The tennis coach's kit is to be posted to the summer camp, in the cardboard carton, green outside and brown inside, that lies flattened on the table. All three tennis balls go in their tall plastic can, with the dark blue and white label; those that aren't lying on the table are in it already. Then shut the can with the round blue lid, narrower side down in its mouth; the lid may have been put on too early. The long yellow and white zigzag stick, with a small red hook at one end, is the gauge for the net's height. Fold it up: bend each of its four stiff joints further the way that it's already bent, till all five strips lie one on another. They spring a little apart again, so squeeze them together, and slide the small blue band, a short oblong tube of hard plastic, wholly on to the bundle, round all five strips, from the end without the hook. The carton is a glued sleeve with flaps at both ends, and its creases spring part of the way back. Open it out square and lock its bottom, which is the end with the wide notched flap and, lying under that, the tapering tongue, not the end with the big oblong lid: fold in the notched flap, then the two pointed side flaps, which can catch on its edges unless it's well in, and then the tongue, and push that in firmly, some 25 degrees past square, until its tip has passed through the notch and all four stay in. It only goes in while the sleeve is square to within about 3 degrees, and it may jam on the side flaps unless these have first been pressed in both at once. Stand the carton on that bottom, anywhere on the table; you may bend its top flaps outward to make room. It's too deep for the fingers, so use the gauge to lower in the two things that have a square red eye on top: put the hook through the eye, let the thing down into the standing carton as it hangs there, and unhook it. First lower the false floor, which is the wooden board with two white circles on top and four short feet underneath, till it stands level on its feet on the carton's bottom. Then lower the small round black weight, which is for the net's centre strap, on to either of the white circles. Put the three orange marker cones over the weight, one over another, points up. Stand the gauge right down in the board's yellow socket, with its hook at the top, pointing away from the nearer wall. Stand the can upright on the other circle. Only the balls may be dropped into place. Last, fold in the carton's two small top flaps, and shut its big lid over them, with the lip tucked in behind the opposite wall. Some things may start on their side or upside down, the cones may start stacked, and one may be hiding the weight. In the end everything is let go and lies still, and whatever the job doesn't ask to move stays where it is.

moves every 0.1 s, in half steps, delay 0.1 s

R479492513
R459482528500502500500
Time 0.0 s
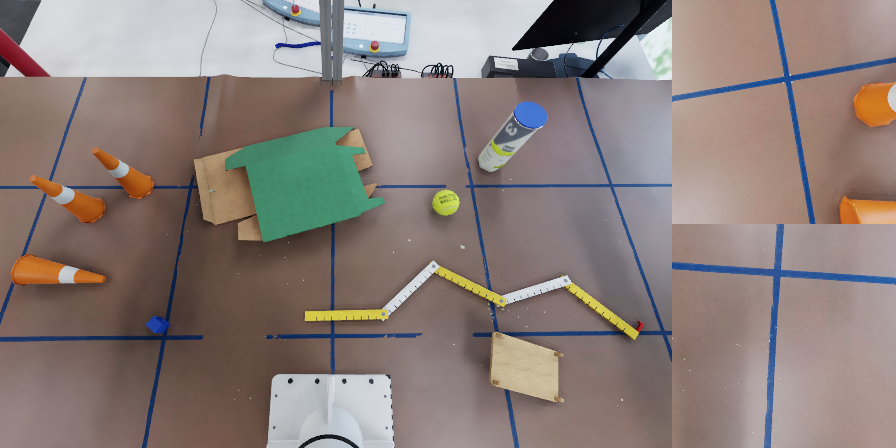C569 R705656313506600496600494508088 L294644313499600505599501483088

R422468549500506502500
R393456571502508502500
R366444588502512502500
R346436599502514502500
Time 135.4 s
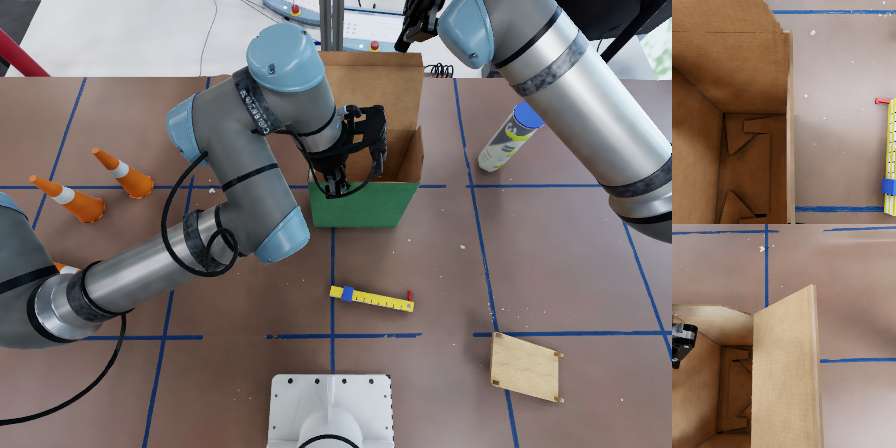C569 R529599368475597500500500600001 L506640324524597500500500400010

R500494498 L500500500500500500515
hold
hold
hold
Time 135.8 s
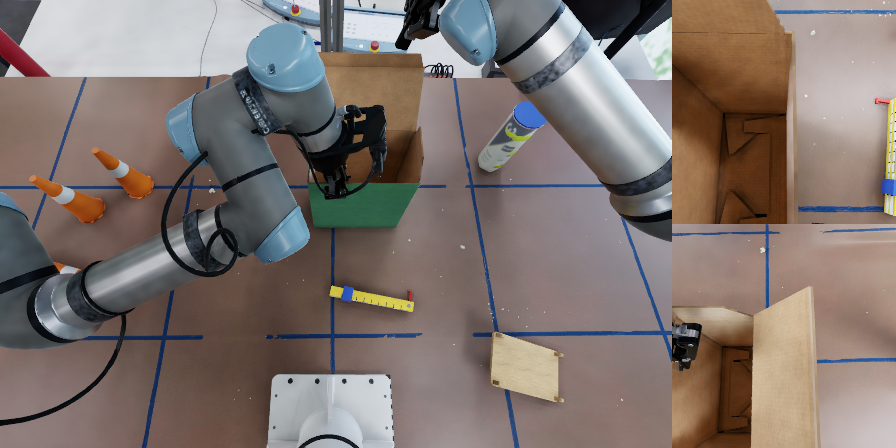C569 R529598368474597500500500600001 L506640324524597500500500400031

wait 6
R505502476494520500500 L494474500
R508504452490538500500 L488448501
R515510421480572499500 L482420501496488500470
R518516397472600499500 L478402501494476500470
R519524387468622499500 L476408507484434499470
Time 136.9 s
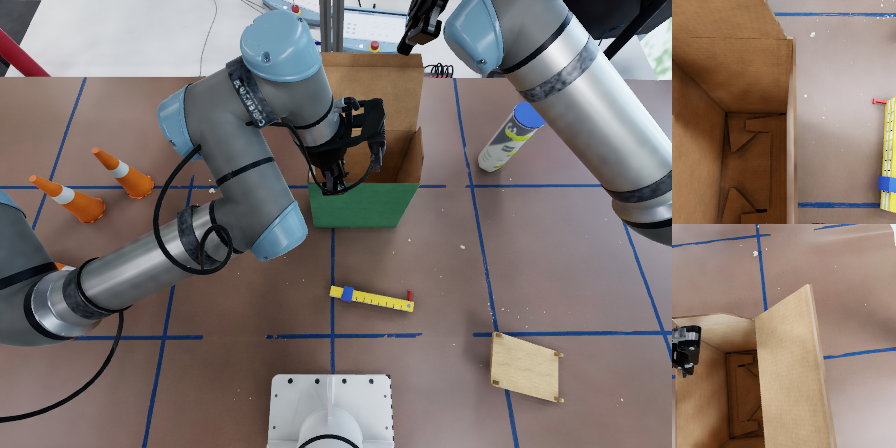C569 R530598362474597500520505598001 L504634324524597500502500400031

R521532385464636498500 L479420513474396499490
R521544389462642498500 L481438521466364499483
R520556395462646498500 L483452527462344500500
R518574407462644498500 L483460531458334500500
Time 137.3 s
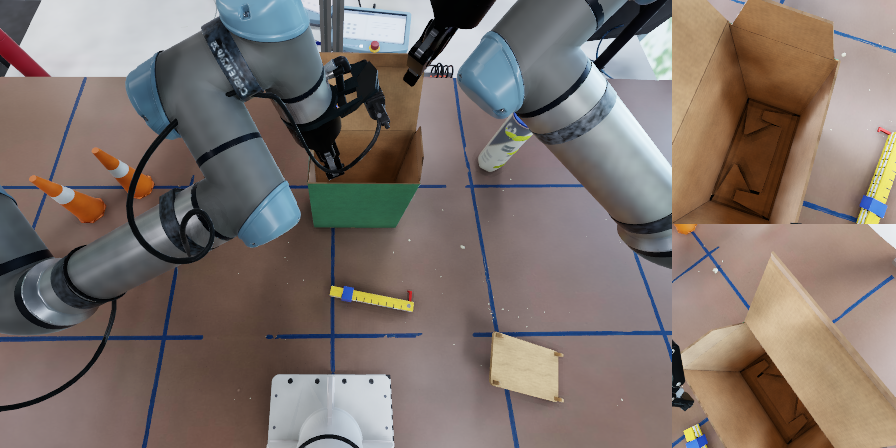C569 R532602348475597500569518570001 L501625326524597500545489411000

R515590419464640498500 L483466535458328500500
R511594439470622499500 L482470541458334500500
R508594458474602499500 L480470547460338500500
R505572474482570499500 L478470557470380499500
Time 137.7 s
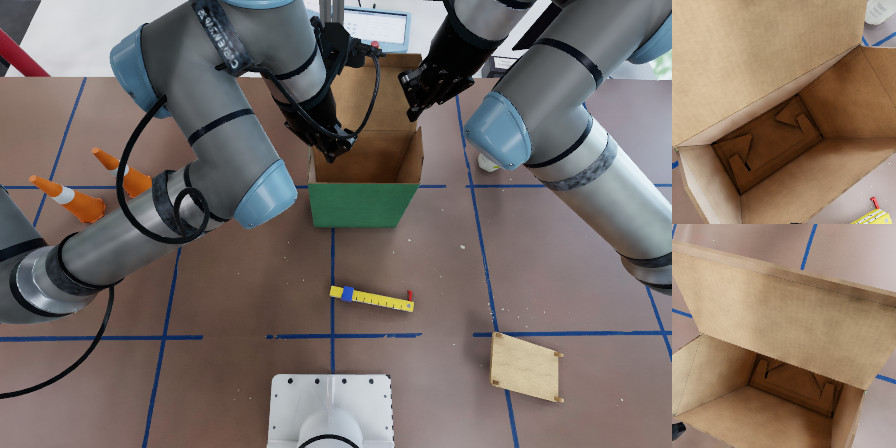C569 R534610340476597500594523525001 L500621329524597500587479456000

R503548484488544501500 L477470563480420499500
R502550492494524500500 L482498551488454499500
R502560496496512500500 L488526537494478498500
R512562497 L483542521498490500500
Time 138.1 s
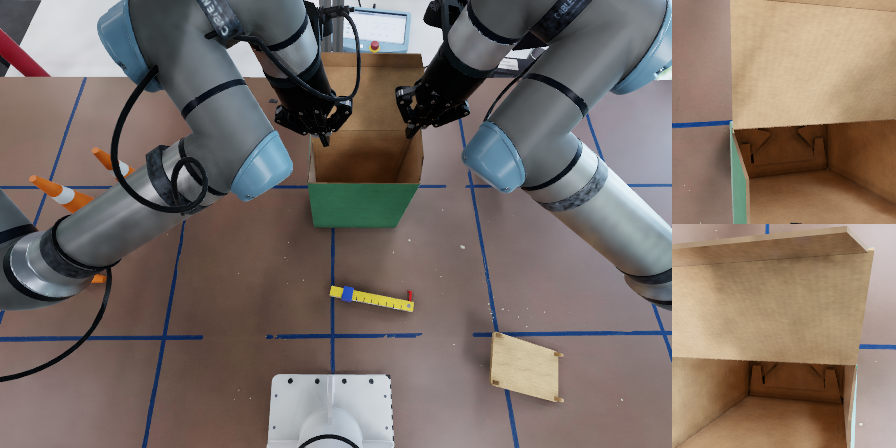C569 R534618338476597500597524501001 L497619337524597500597476498000

R522562499 L476552511
R536544498 L462540506
R548526498 L452524500
R556514498 L446512498
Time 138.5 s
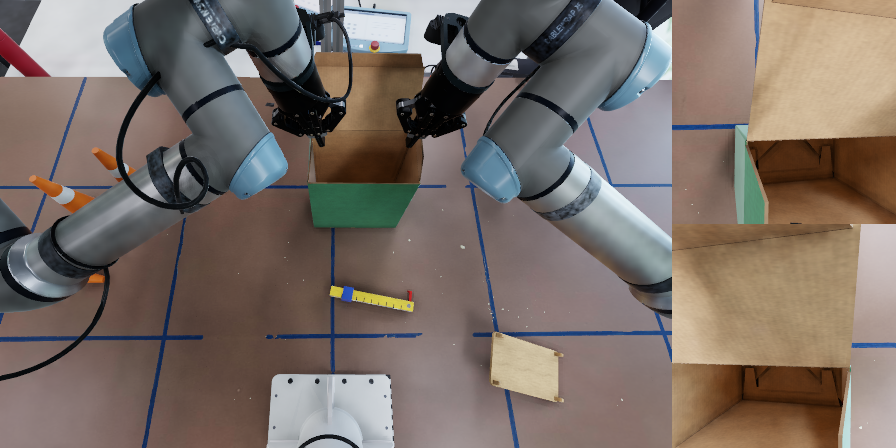C569 R536624337476597500597524500001 L494623338524597500597476499000

R560504499 L442502498
R546484500 L454484500
R530470501 L470468499
R514450499 L486450501
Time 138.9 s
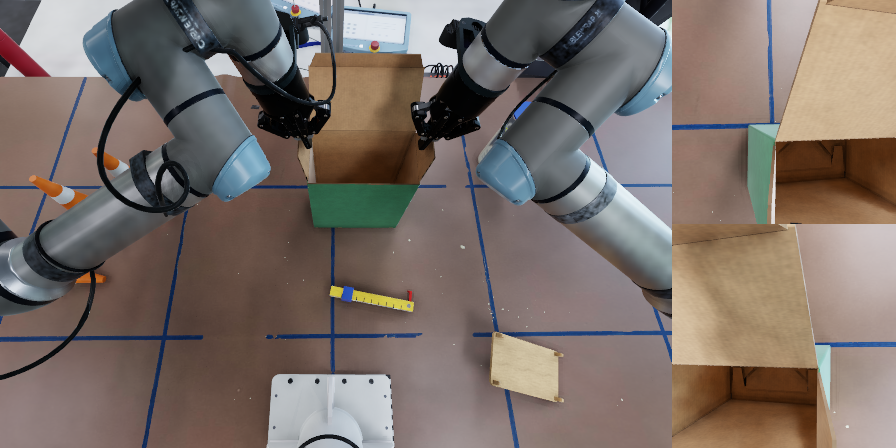C569 R543624337476597500597524500001 L488623338524597500597476499000

R504436500 L496436500
R498434500 L502434500
R496438500 L506436500
R496454500 L504454500
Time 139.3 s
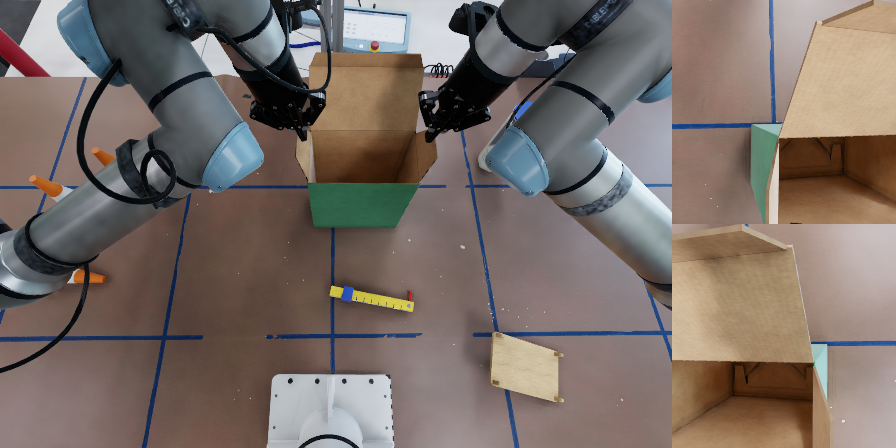C569 R543618337476597500597524500001 L487617338524597500597476500000

R498470500 L504468500
R498484500 L502482498
R500492500 L502490498
R500496500 L502494498
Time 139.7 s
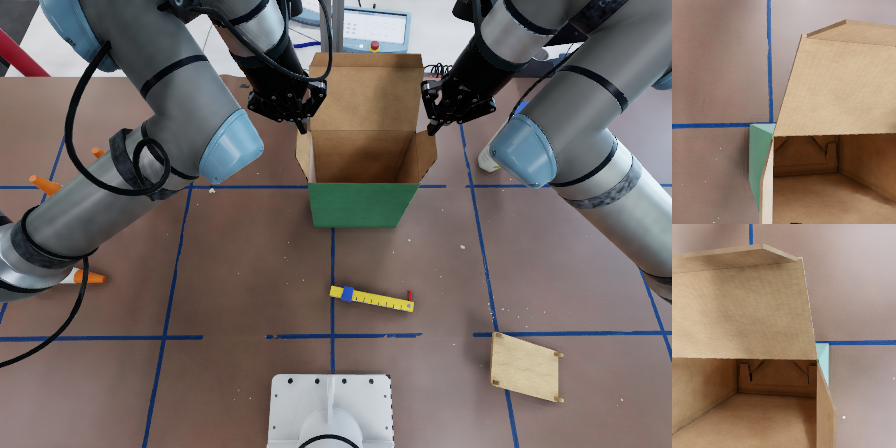C569 R543614337476597500597524500001 L487613338524597500597476500000

L502496500
hold
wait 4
R509504474500502494534 L474500493
R516510445499504486534 L447502486
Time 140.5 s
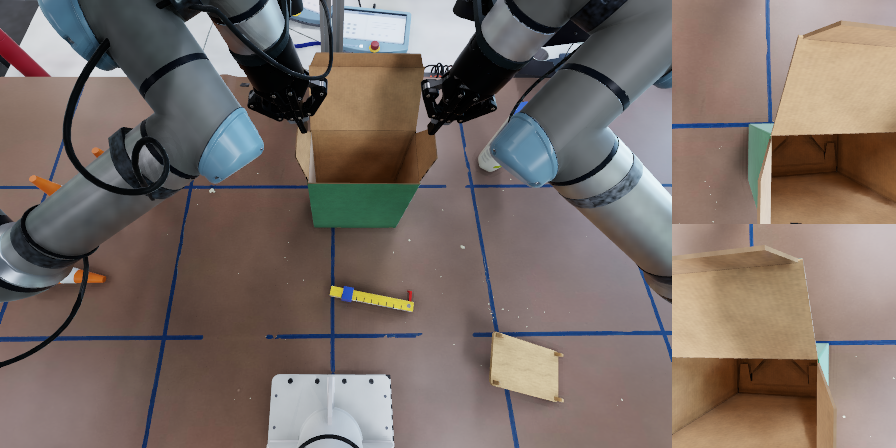C569 R543613337476597500597524500001 L488612338524597500597476499000

R528518397497508474534 L403506474500500504500
R538526356494512462533 L366510464500500506500
R548532320490516448519 L332514455500500510500
R557534295487520438505 L310514448501498512500
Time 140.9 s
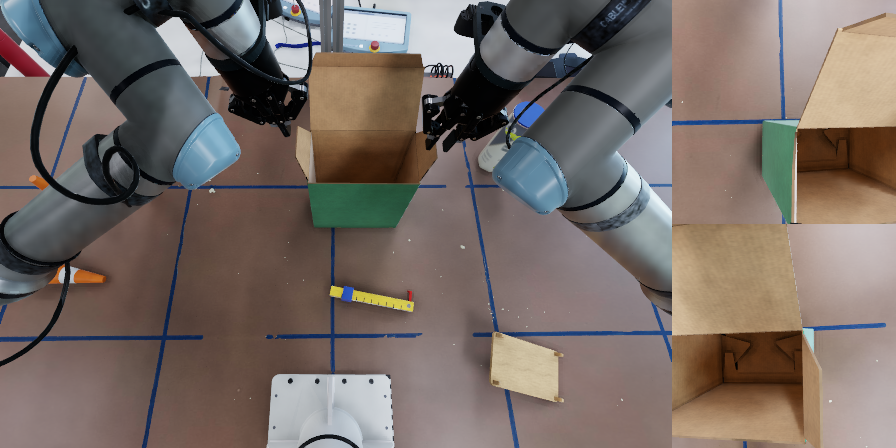C569 R545615327485599499599515496032 L478613336523597500597477499000

R563536279485522429500 L293516445499498512500
R566534271483524421500 L285516441499498514500
R568540269478524417500 L281516439499500514500
R568544269474526413500 L279514439499500516500
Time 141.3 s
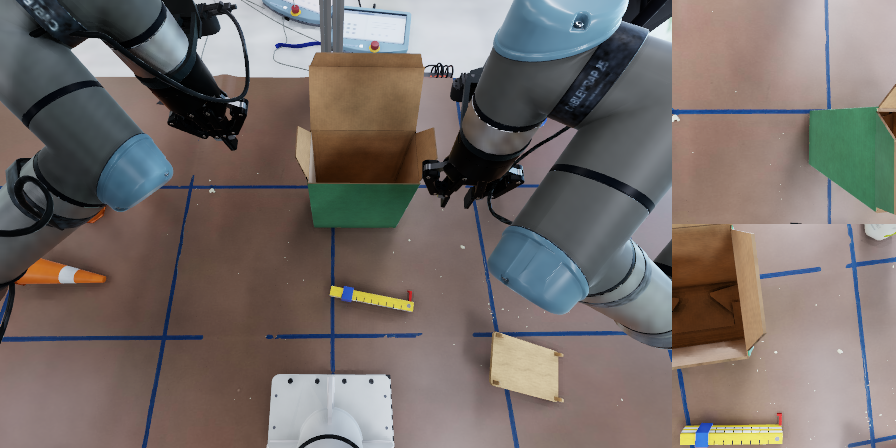C569 R552619301513599493598487487035 L454614330518598501598482500000

R565566277472526411500 L279514437501500516500
R561586285468526411500 L279514437501500516500
R552622318466526413500 L279514437501500516500
R543654346464526415500 L279514439501500516500
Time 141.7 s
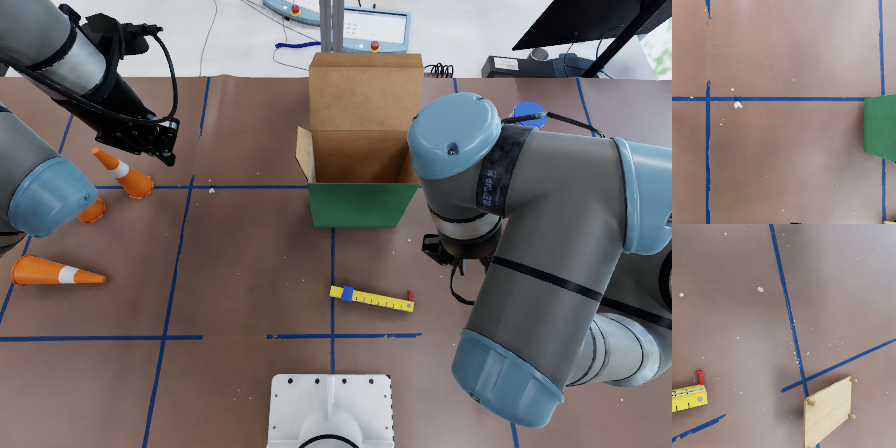C569 R560627274545587478585451480035 L428616323512599500599488500000

R535686390465524419500 L279514439499500516500
R531708423463524424500 L279514439499498514500
R543710438465522431500 L291514441499498514500
R556706444467522437500 L303512444501498512500
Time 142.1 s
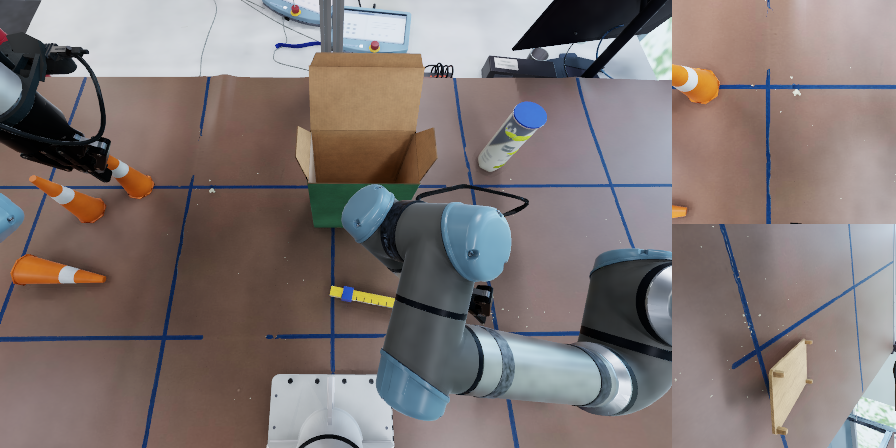C569 R564648260567563461561423482035 L401618316505600500600495500000

R572670443472518451500 L334510451500500510500
R582634440478514463500 L360508460500500508500
R580594443485508475500 L405506472
R574566447491504484500 L439504481
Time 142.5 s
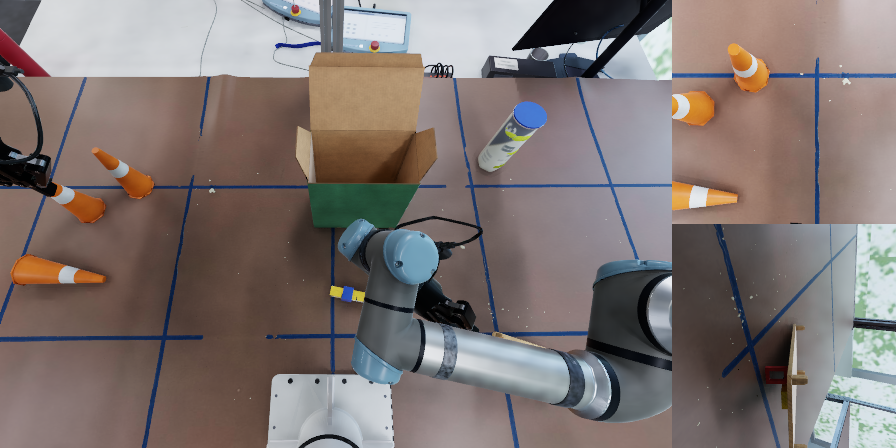C569 R571669253575541449541410488035 L380619310501600500600499500000

R554542460496502492500 L468502489
R537526472 L484502495
R521514483 L492502496
R510508492 L496500498
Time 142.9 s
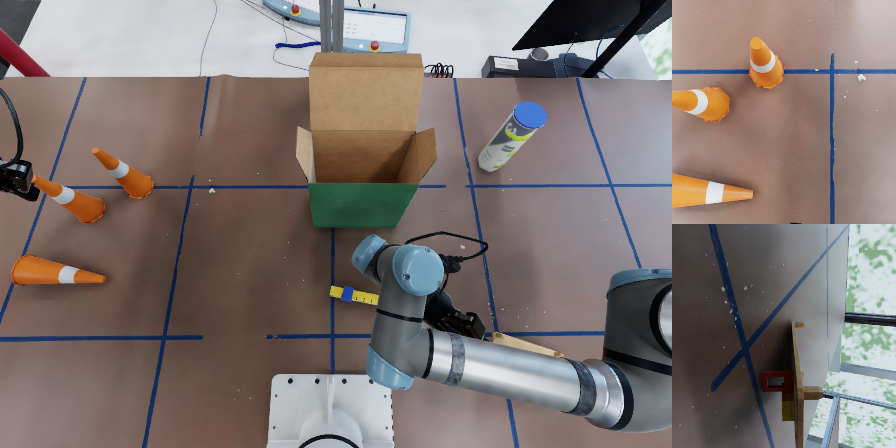C569 R578675248576536446537408490035 L375619308500600500600500500000

R506504494
R502504496
R500502498
hold
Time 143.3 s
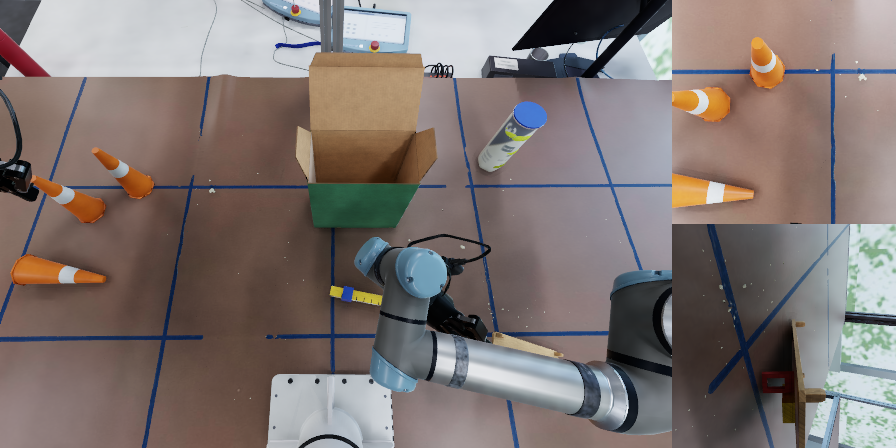C569 R579676248576536446537408490035 L374619308500600500600500500000

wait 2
R516508489
R531516479
R545522470500502500500
R554526464
R551522466
R545520468
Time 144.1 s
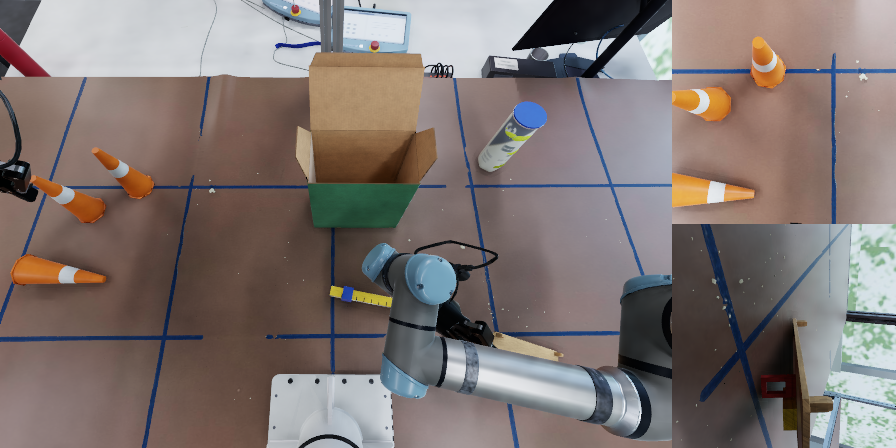C569 R584678244576536446537408490035 L374619308500600500600500500000

R531514479
R519508485
R510504492
R504502496
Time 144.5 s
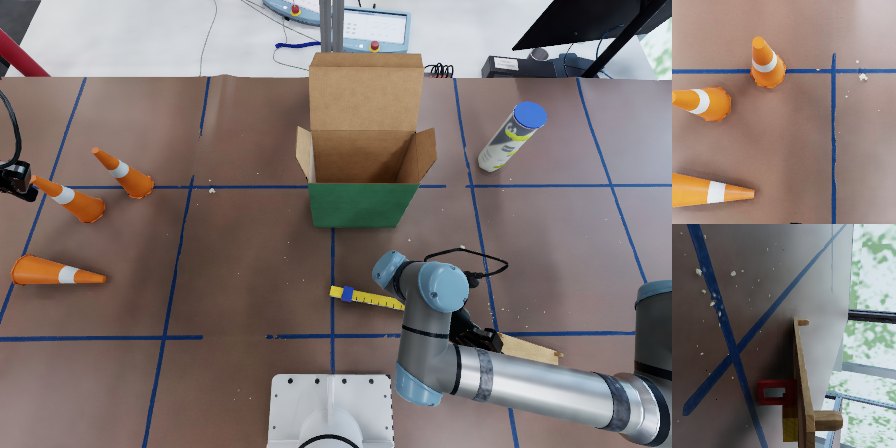C569 R588680242576536446537408490035 L374619308500600500600500500000

R502500498500500500466
R502500498500500500466
R502500498500500500466
hold
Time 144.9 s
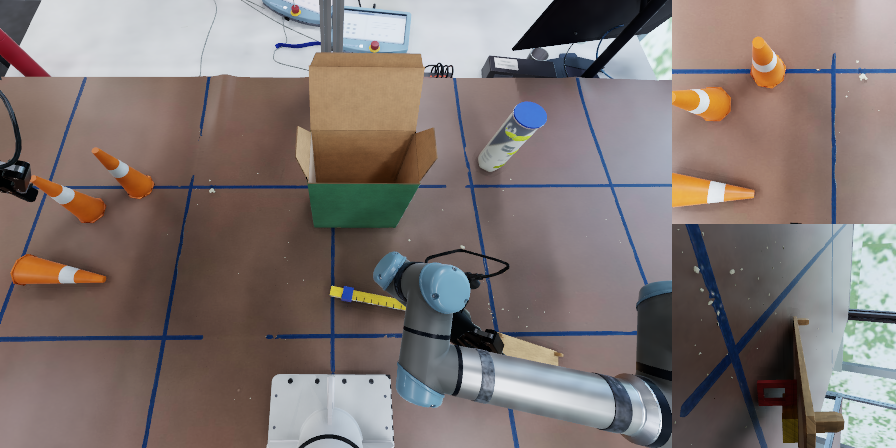C569 R588680241576536446537408490020 L374619308500600500600500500000

R502500500500500500481
R500500500500500500495
R500500500500500500495
R500500500500500500495
R500474500
R500446500
R502422504520496497495
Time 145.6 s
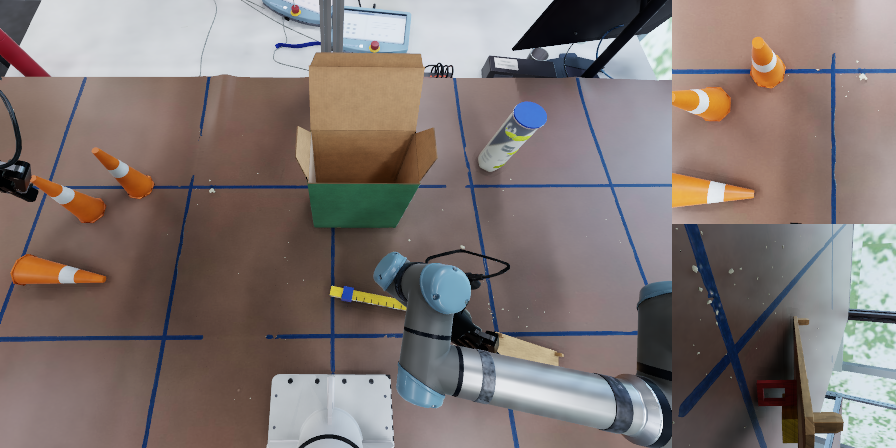C569 R588679241576536446537408490006 L374619308500600500600500500000

R502404510540492494495
R505410524572488491495
R507418534598484492495
R510436546618486495495
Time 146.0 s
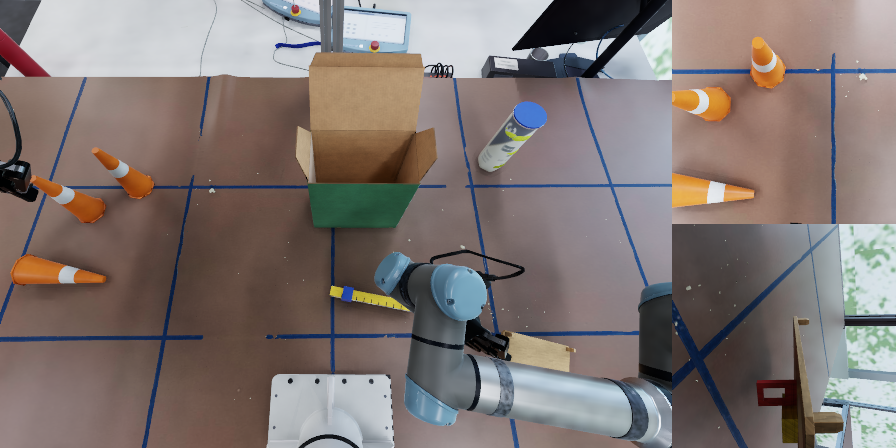C569 R589668242579544457535410473006 L374619308500600500600500500000

R512450556632488502495
R511464562637492512495
R511472564641494522495
R509480566640496534495
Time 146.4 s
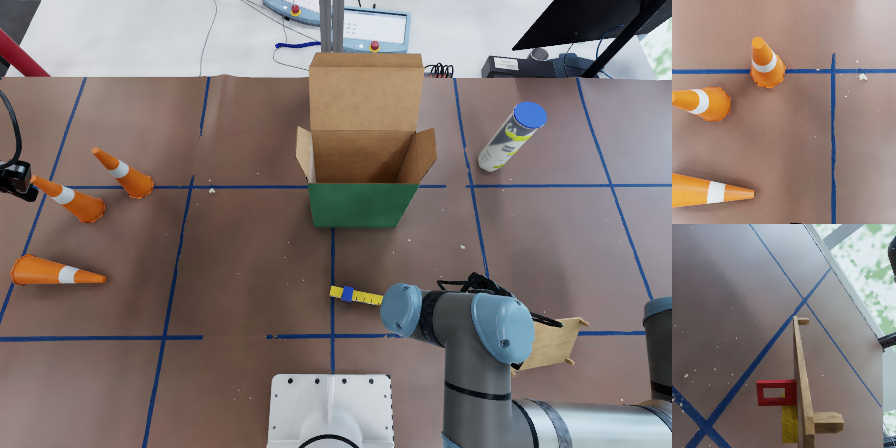C569 R590663248581557486537432437006 L374619308500600500600500500000

R507484566638498542495
R505488566632500554495
R503488566629502563495
R503492566623502573495
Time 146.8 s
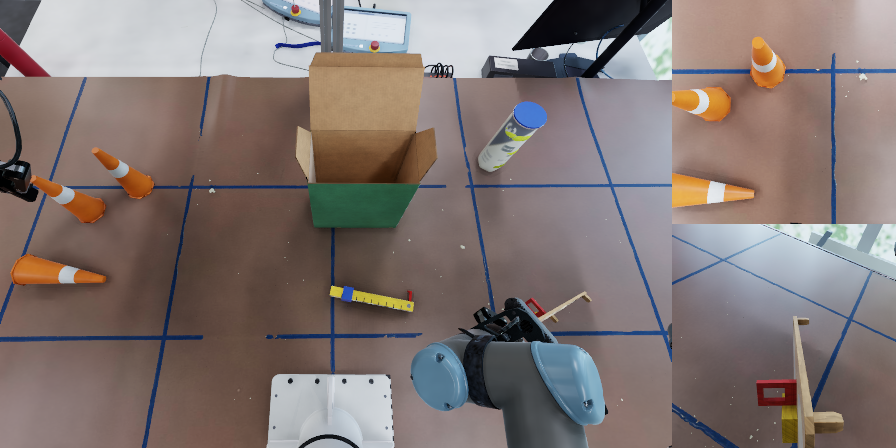C569 R592661257569567529545491411006 L374619308500600500600500500000

R503492566618502581495
R503496564610500591495
R503498564604496600495
R503506564597494606495
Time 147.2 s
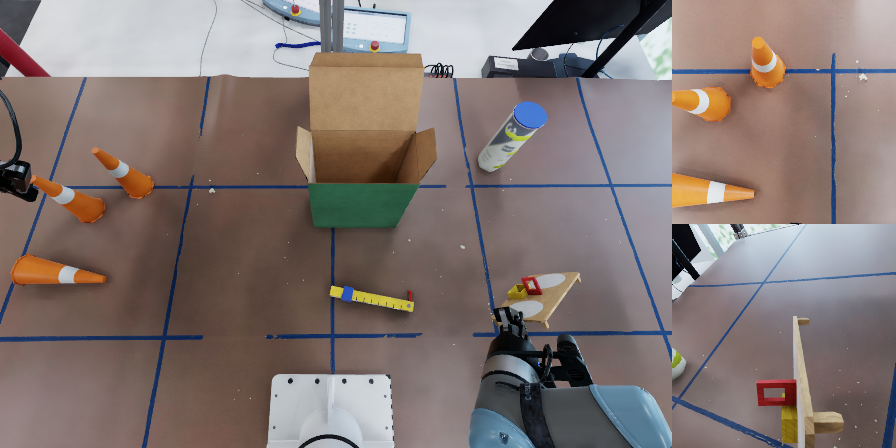C569 R593661264550564558540542419006 L374619308500600500600500500000

R503512564589490612495
R502526556579488615495
R502540546569484613495
R503550532550484592495
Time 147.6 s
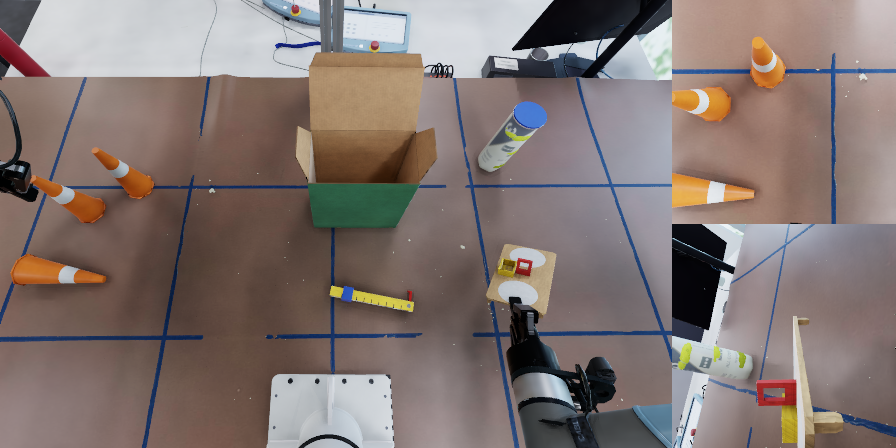C569 R593664272517550585509585448006 L374619308500600500600500500000

R503558520535486571495
R502564510520490543495
R502568506511494526495
R502554502507496512495
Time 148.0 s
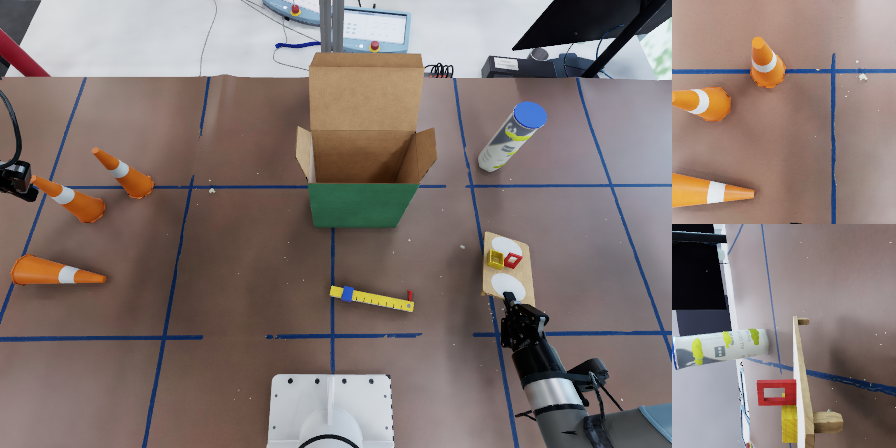C569 R593671275499540592487591460006 L374619308500600500600500500000

R502536502504498506495
R500520502
R500510502
R500504502500500500516
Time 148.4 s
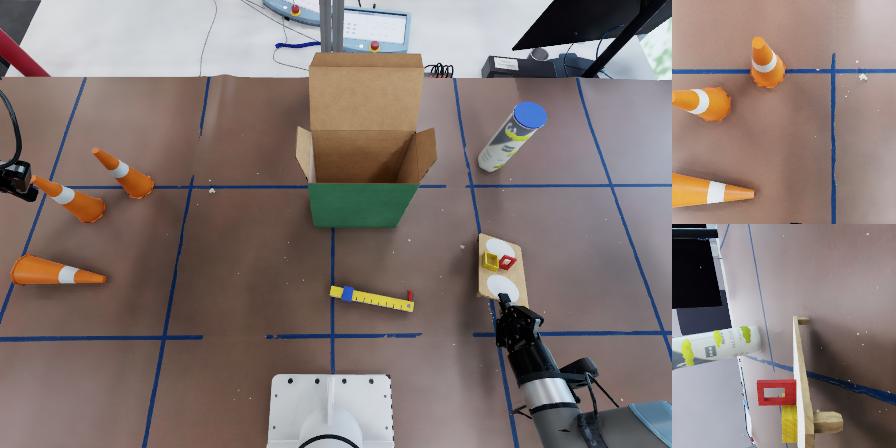C569 R594675275498539592485591461006 L374619308500600500600500500000

R500502502500500500516
R500502502500500500516
R500502502500500500516
R500500502500500500505
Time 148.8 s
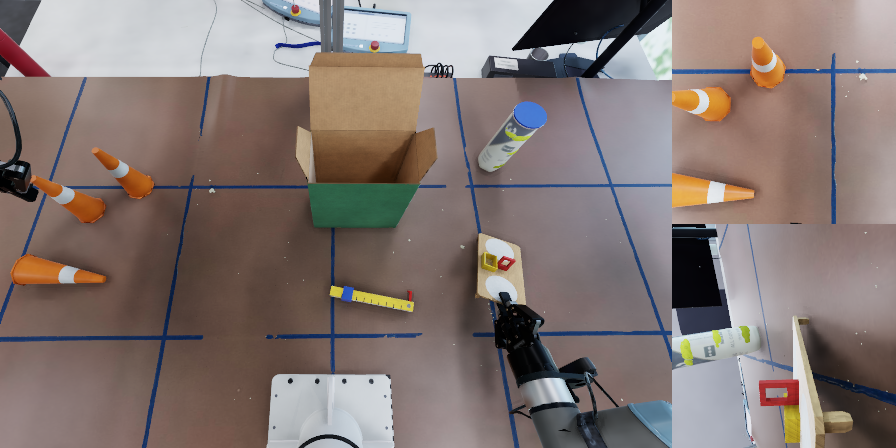C569 R594675275497539592485591461022 L374619308500600500600500500000

hold
hold
hold
hold
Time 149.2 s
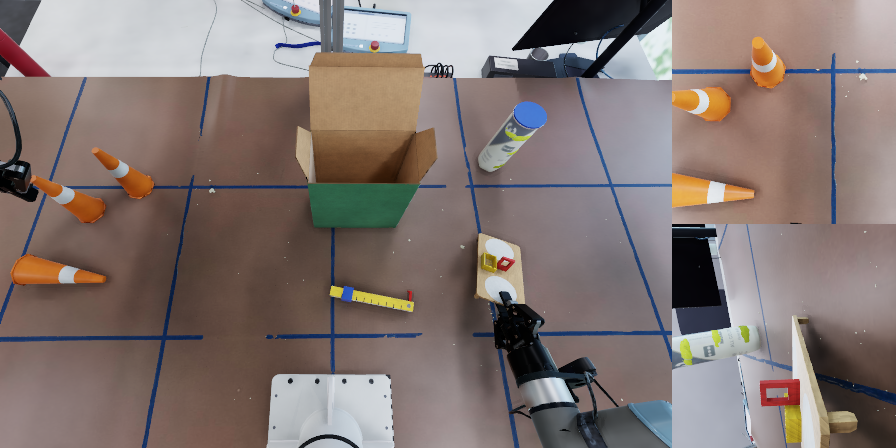C569 R594675275497539592485591461022 L374619308500600500600500500000

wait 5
R498516494
R495530488
R493544482
R491552478
R491554478
R491554478
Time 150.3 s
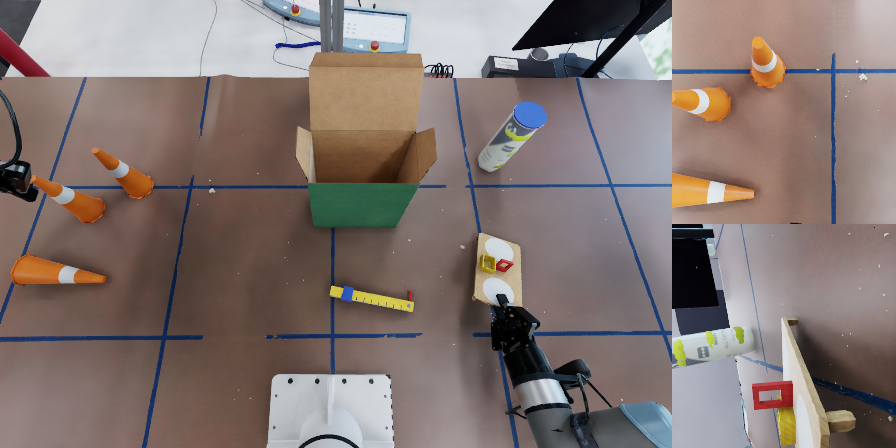C569 R593679273498539592485591462022 L374619308500600500600500500000

R491550480
R493546482
R493544484
R493542484
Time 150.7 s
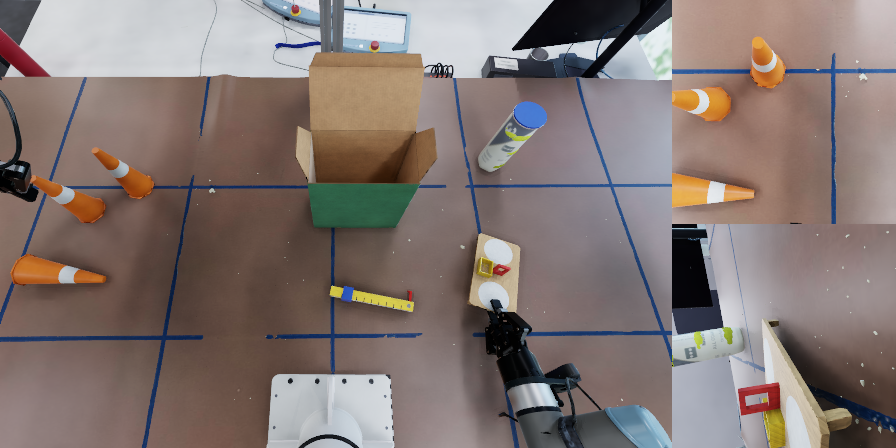C569 R593686271498538592485591462022 L374619308500600500600500500000

R489532476
R487524467
R482514457
R480508451
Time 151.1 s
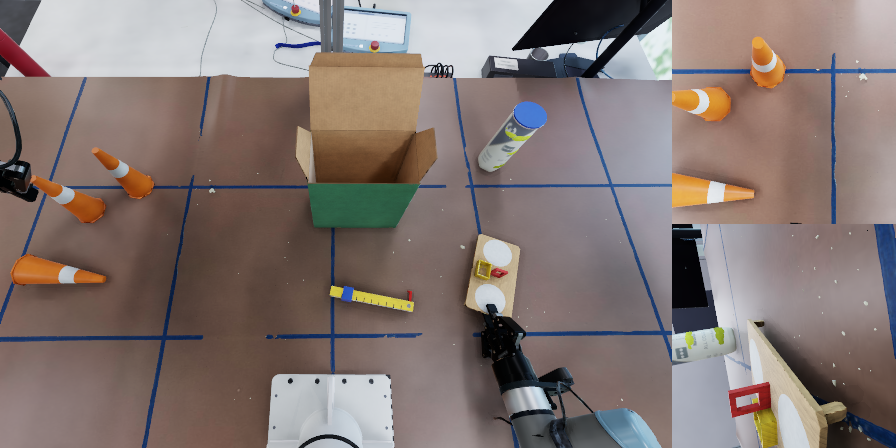C569 R592690268498539592485591462022 L374619308500600500600500500000

R480504447
R478500447
R482500459
R487500471
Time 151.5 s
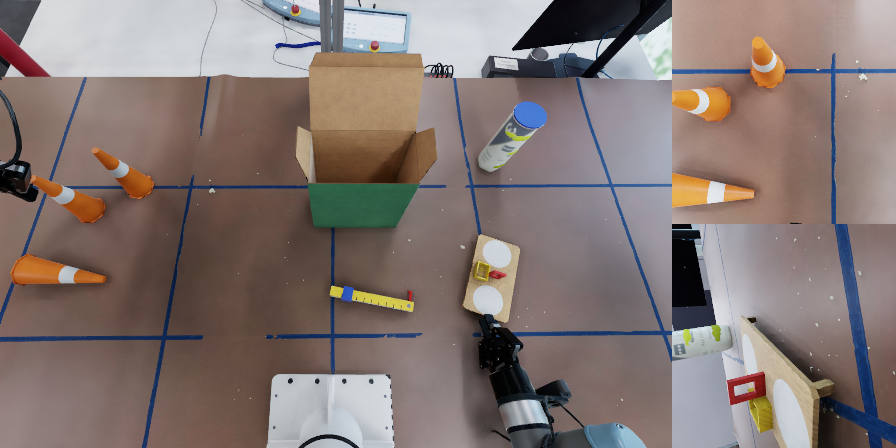C569 R590690263498539592485591462022 L374619308500600500600500500000

R491500482
R494500490
R496500494
R496500496
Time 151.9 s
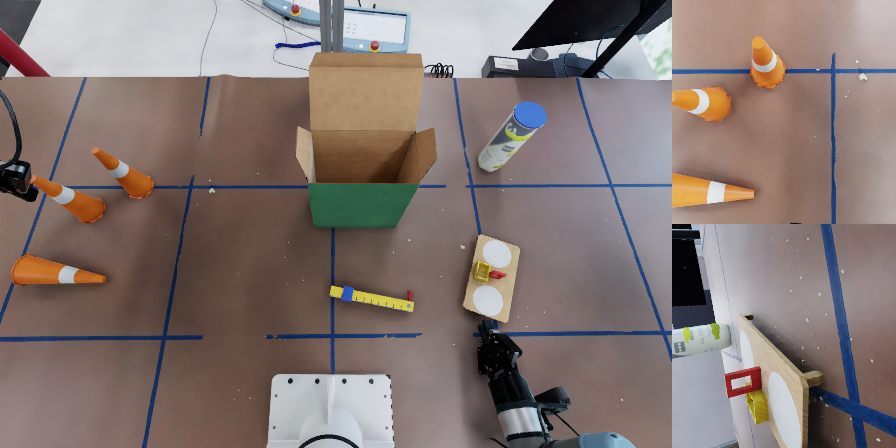C569 R589690261497538592485591462022 L374619308500600500600500500000

R496500496
R496498496
R498498498
R498498498
hold
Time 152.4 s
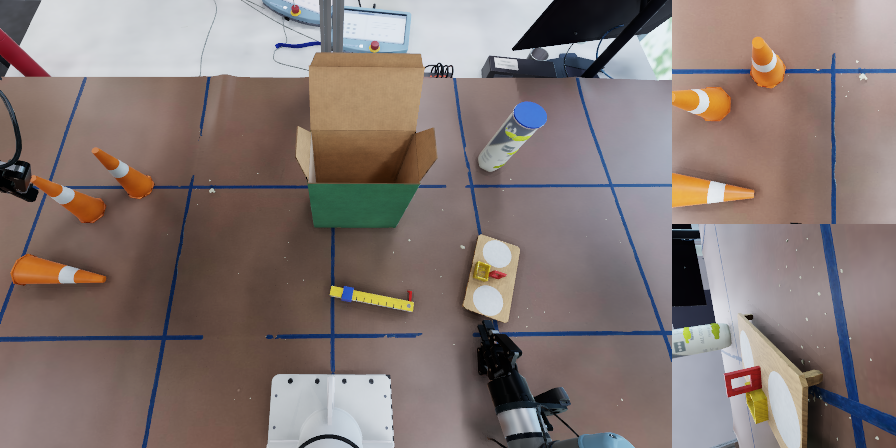C569 R589690261497538592485591462022 L374619308500600500600500500000

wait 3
R502474504494500496500 L493508526500494500540
R506448510486498493500 L488514553500488498540
R517418521477494487500 L478526597500476498540
R525398533469492483500 L470534631500464498540
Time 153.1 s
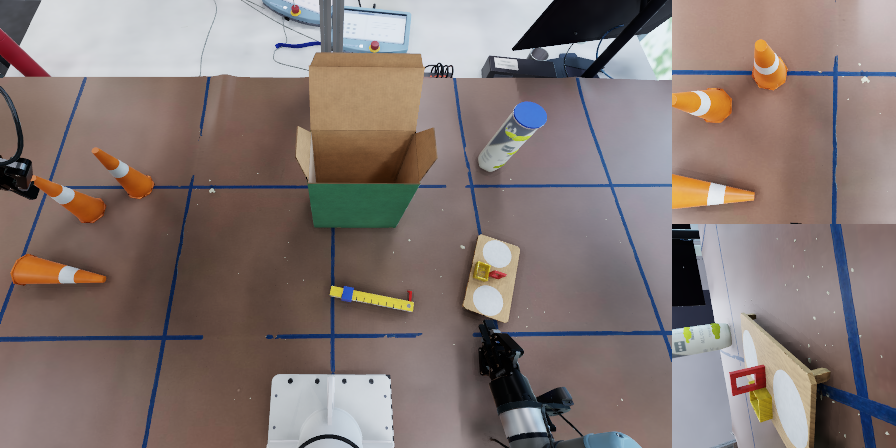C569 R589687261498542591486590458022 L373621312500600500600500503014

R534390545461488480500 L463546666500450500532
R538386554457486478500 L458556688500440500517
R545384566451482476500 L456576692500436500505
R549382572445480474500 L456592692500434500505
